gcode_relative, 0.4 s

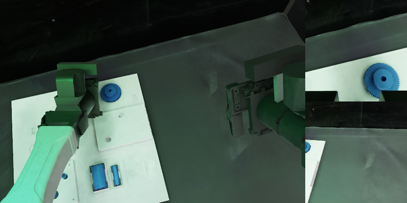R 340 -244 236, 76 1 -65, 1 -100 0, 73. L 553 65 34, 66 -22 -72, -32 -95 0, 12. Camera 182 -7 757, 41 -11 -91, -31 -95 -2

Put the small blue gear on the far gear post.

T2 G91 G1 X5.4 Y8.2 Z18.0 A0.0 B-0.4 C1.1 S0.0
